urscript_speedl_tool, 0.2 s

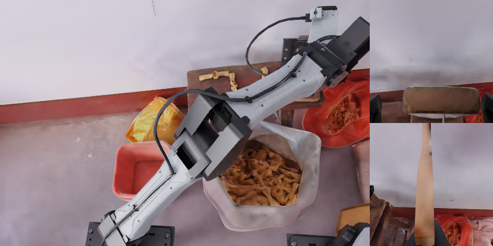R 408 515 355, -9 46 88, 100 1 9, 7. L 222 612 460, 2 58 81, 100 2 -3, 91. Camera 1135, -12 91 39, 99 13 0

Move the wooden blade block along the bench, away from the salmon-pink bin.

speedl(in_tool([0.000, 0.000, 0.000, 0.00, 0.00, 0.00]), a=5) # right
rq_move(255) # right
speedl(in_tool([0.045, -0.002, -0.112, 0.00, -0.02, 0.01]), a=5) # left
rq_move(15) # left
